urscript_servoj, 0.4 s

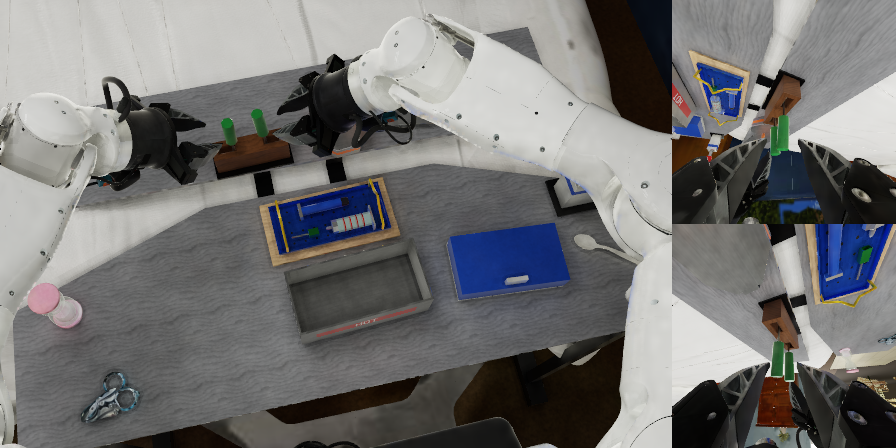R joints -5 -62 -4 -69 -115 -28 -36, 567 36 298, 25 69 -68, -94 35 1, 40. L joints 6 -39 -1 -73 123 -26 48, 564 142 301, 32 -65 -69, 89 45 0, 39. Camera 72 65 1143, 35 -8 -93, -22 -98 0
servoj([-0.0904, -1.0756, -0.0765, -1.2016, -2.0100, -0.4833, -0.6250]) # right
rq_move(131) # right
servoj([0.1131, -0.6827, -0.0093, -1.2694, 2.1515, -0.4582, 0.8414]) # left
rq_move(132) # left

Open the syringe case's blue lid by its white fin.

servoj([-0.0178, -0.9245, -0.0996, -1.3870, -2.0376, -0.5726, -0.6519]) # right
rq_move(130) # right
servoj([0.1500, -0.5381, -0.0471, -1.4417, 2.0570, -0.4825, 0.7062]) # left
rq_move(130) # left
